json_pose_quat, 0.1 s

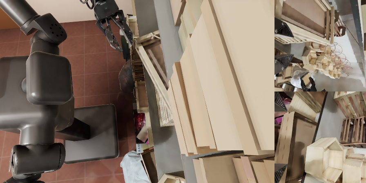R 271 -433 56, 75 32 -57, 38 -92 -1, 103. L 316 127 421, 41 -81 -42, -90 -44 -3, 37. Camera 323 -239 950, 3 33 -94, 99 -10 0
{"right": {"position": [0.271, -0.433, 0.056], "rotation": [0.096, -0.871, -0.170, -0.451], "gripper": 0.103}, "left": {"position": [0.316, 0.127, 0.421], "rotation": [0.275, 0.712, -0.451, 0.462], "gripper": 0.037}}

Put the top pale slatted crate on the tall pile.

{"left": {"position": [0.313, 0.110, 0.399], "rotation": [0.294, 0.699, -0.425, 0.494], "gripper": 0.038}}
